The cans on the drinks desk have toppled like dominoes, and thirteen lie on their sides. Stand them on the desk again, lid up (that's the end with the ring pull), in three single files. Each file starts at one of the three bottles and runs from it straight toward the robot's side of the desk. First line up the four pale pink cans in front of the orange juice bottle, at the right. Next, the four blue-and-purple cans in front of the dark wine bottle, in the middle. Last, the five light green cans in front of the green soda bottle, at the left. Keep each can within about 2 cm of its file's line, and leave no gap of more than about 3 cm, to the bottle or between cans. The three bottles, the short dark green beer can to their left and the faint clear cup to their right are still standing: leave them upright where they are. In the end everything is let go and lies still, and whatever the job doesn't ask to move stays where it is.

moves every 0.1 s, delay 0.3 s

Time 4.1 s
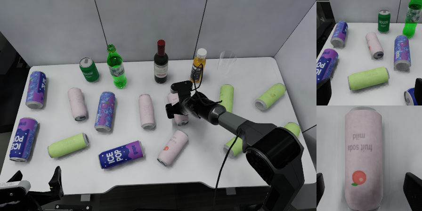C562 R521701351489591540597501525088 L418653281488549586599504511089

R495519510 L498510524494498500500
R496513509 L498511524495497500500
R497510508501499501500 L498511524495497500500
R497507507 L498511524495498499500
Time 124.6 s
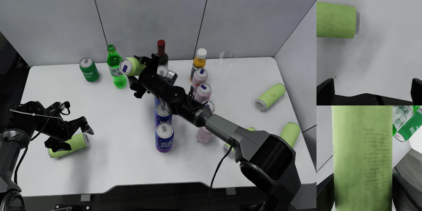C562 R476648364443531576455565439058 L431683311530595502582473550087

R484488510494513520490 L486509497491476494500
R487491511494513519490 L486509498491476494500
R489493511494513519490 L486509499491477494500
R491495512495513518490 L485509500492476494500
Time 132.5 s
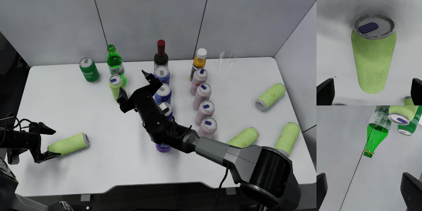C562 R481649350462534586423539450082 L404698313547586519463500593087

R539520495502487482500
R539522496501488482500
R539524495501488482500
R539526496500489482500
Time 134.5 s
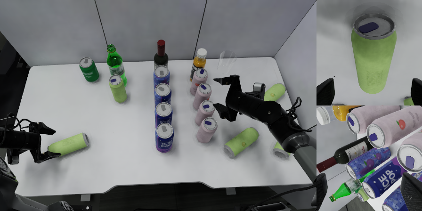C562 R550663345461565566509574433082 L404698313547586519463500593087

R538527488488491483500
R538528488487491484500
R538530487486491484500
R537531486485491485500
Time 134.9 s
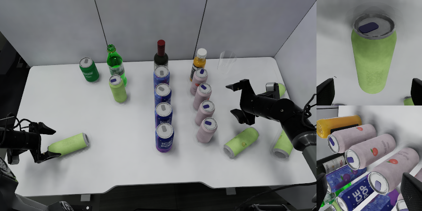C562 R564667342470576558529565430082 L404698313547586519463500593087

R537531486484491486500
R537532485483491487500
R537532485483491487500
R537532484483491488500
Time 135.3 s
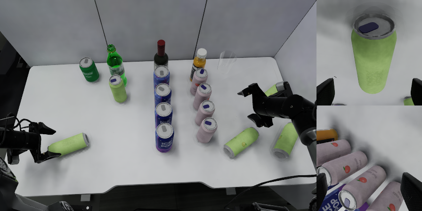C562 R575672339480585549543553427082 L404698313547586519463500593087

R536531484483491488500
R536531483482492489500
R536531483482492490500
R536532483482492490500
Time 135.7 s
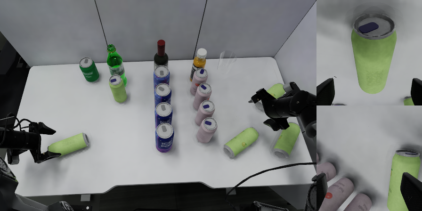C562 R590679335492594534558532425082 L404698313547586519463500593087

R536532484482491491500
R536532484482491491500
R536531484482491492500
R523525487487494495500
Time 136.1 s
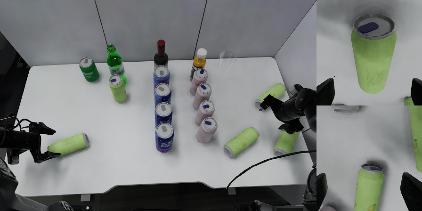C562 R601684332502598522566515426082 L404698313547586519463500593087

R520524488488494496500
R519523489488494496500
R520524489488494496500
R513520491490495498500
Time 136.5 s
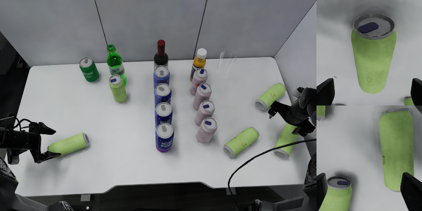C562 R612689328512599510572498431082 L404698313547586519463500593087

R510519491491496499500
R509518492492496500500
R509518492492497500500
R508518493493497500500
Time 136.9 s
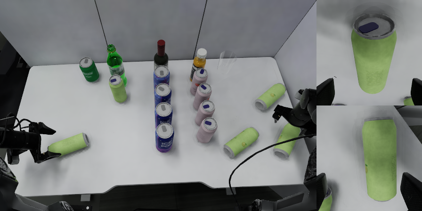C562 R619692327518598503576488436082 L404698313547586519463500593087

R506517494493497500500
R505517494494497501500
R505517495494497501500
R505517495494497501500
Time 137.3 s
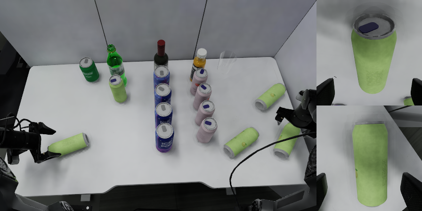C562 R623694325521598500577483439082 L404698313547586519463500593087

R503516496495498501500
R500514497496499502500
R499513497496499502500
R498513497497499502500
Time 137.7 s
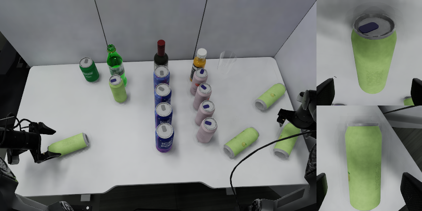C562 R625695325523597497578480441082 L404698313547586519463500593087

R497514497496499502500
R497514497496500503500
R497512496497500503500
R497507497
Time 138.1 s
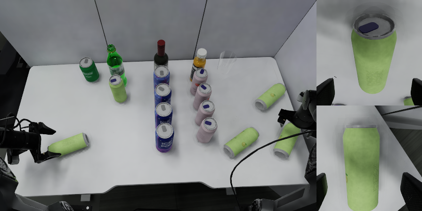C562 R626695325524597497578479441082 L404698313547586519463500593087

R498503498
R497503498
R498503498
R499502499
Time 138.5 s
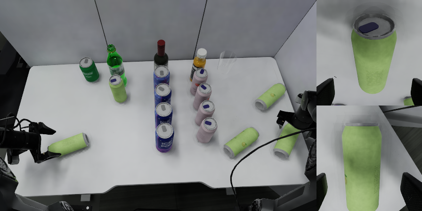C562 R626698324522597495579479442082 L404698313547586519463500593087

hold
hold
hold
hold
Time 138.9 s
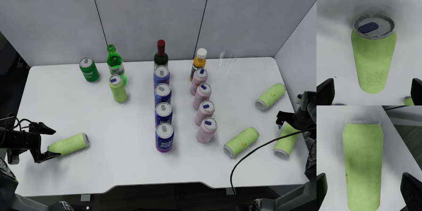C562 R625698324522598495579479442082 L404698313547586519463500593087

R502511499500500500490
R504522499500500500490
R505529499499500500494
R506531499
R506525499
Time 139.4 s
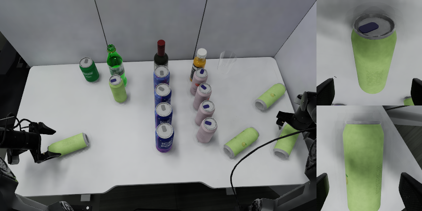C562 R625700324521598495579480442075 L404698313547586519463500593087

R506520499
R505515499
R504512500
R503509500
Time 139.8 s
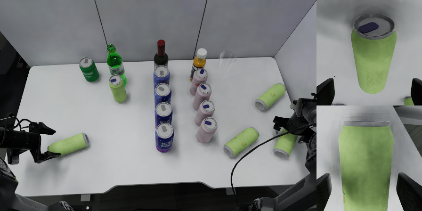C562 R626709323520598494579480443072 L404698313547586519463500593087

R503507500
R503505499500500499470
R502502499500500499470
R502501499500500499482
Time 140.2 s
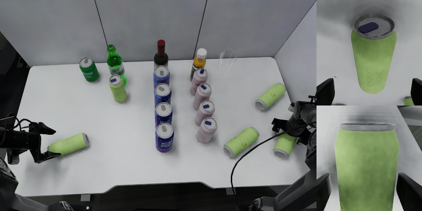C562 R627713324521598494579480443072 L404698313547586519463500593087

R501501499500500499485
R501501499500500499485
R501501499500500499485
hold
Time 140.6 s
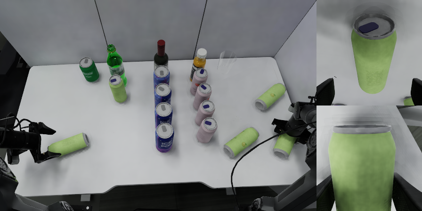C562 R627714324521598494579480443058 L404698313547586519463500593087

R500500499
R500494499
R500488500
R500477500
R500466500
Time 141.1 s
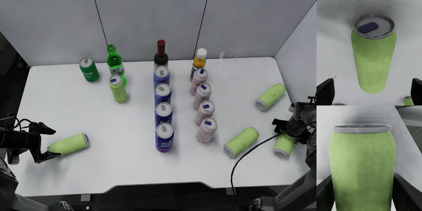C562 R628714323521598494579479442058 L404698313547586519463500593087

R492457503504498501490
R484453507509496502490
R475454511511496503490
R468458509510495504490
